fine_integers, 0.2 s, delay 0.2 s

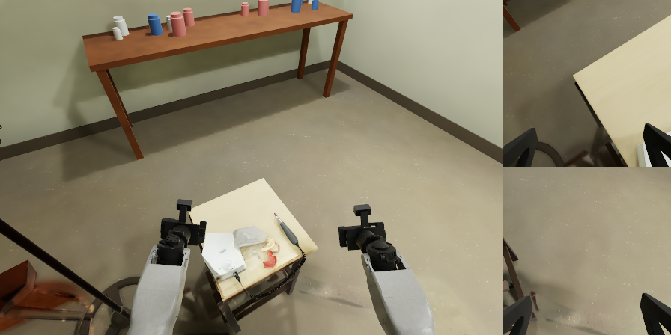R 589 -286 116, 78 -9 -62, 2 -99 16, 89. L 599 278 126, 79 6 -62, -4 -99 -14, 89. Base. Camera 159 58 859, 69 1 -72, 1 -100 0
58903,-28580,11591,27037,1267,13002,8907,59854,27798,12613,-27267,1450,-13200,8927,0,0,0

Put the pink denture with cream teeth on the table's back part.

58902,-28597,11593,27035,1264,13002,8907,59865,27793,12642,-27257,1452,-13221,8902,1779,-847,102
